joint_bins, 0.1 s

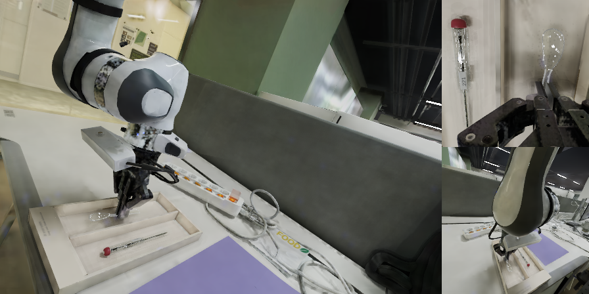R joints 21 24 2 -149 2 173 18, 387 154 19, -1 0 -100, -2 100 0, 8. Camera 123 -220 336, 80 57 -21, 60 -71 37

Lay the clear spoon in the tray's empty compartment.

128 128 128 128 128 128 128 0
